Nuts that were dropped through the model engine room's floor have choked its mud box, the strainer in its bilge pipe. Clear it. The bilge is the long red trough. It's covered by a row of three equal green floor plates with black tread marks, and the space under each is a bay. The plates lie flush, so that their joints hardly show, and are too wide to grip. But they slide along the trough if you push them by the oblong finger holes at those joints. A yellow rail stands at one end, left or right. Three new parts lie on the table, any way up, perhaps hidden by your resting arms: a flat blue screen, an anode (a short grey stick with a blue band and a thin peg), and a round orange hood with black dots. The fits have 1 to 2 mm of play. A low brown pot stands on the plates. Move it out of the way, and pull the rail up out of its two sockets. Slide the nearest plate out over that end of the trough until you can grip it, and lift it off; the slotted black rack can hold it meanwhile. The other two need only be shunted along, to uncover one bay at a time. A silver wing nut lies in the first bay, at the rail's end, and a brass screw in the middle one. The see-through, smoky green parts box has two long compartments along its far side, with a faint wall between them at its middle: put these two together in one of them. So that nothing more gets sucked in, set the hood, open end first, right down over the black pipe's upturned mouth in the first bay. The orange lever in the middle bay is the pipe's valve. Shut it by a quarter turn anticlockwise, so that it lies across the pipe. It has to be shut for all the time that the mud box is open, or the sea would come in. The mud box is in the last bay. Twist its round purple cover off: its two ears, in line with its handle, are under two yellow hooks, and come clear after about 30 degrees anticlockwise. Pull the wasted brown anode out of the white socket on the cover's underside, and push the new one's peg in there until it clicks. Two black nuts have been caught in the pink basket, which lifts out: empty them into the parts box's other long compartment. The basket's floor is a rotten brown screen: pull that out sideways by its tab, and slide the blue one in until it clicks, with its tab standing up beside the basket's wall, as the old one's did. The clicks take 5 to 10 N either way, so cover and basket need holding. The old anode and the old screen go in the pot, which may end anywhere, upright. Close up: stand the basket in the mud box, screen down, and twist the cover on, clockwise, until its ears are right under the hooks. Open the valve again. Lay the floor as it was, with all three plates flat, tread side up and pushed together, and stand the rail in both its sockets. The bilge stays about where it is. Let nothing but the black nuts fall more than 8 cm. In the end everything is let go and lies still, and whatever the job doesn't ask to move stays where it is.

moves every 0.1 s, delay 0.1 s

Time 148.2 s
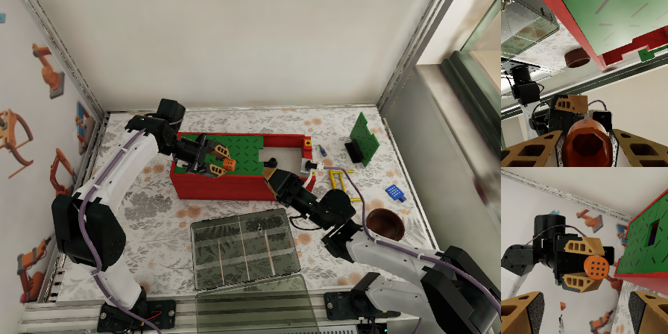C557 R510656353421489561512594532059 L487661361586551495524469592031

L501483489502501497490
L501484490501501497490
L500484490501501497490
L500484491501501497490
L500484491501501497490
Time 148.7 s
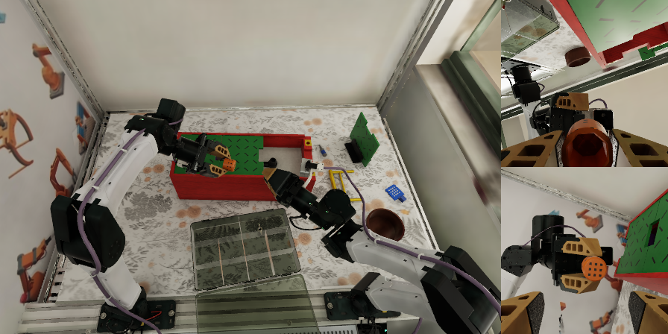C557 R510656353421489561512594532059 L487661361586551495524469592031

L500484491502501497490
L500484491502501497490
L500484492502501497490
L500484492502501497490
L500484492502501497490
L500484492502501497490
L500484492502501497490
L501485493502501497490
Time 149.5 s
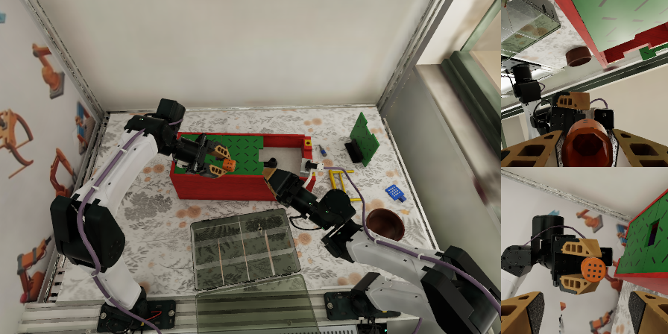C557 R510656353421489561512594532059 L487660360586551494524469592031

L501488494502501498490
L501494497
L501498498
hold
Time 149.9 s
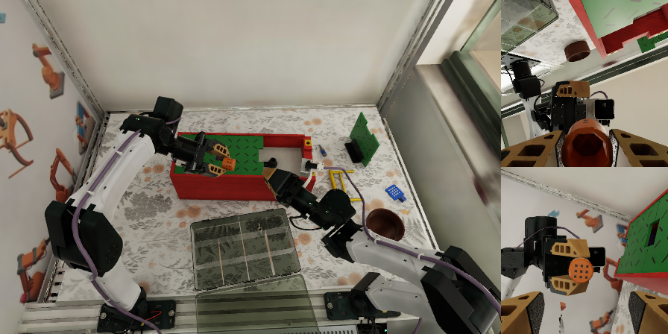C557 R510656353421489560512594532059 L487657359587549495524467591031

hold
hold
R497499502
R493499503
R485498507
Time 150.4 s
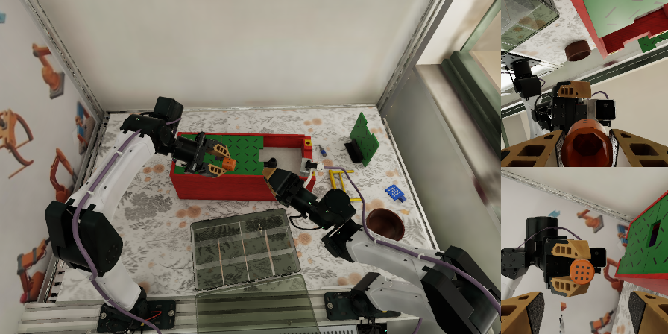C557 R510655353421488560511594533059 L487657358587549495524467591031

R480502510
R479505510
R483505509499502500500
R487503509
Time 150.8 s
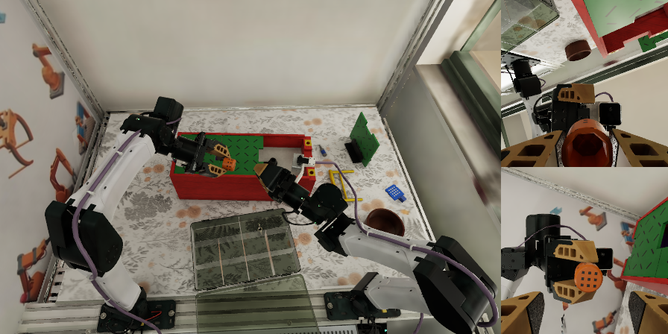C557 R505654355420489559511594533059 L488657358587549495524467591031

R488502508
R490500507
R491499506
R492500506
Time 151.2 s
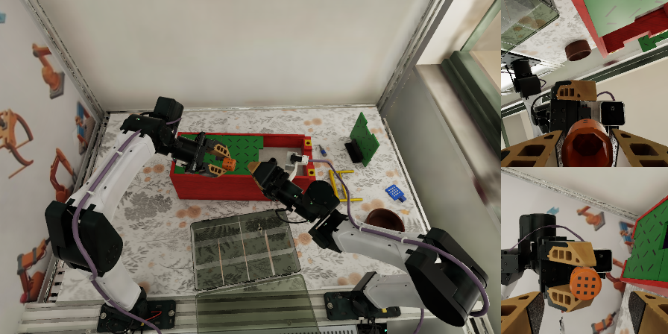C557 R501655356420490559511594532059 L488657358587549495524467591031

R492501505
R492501505
R494501504
R496500503
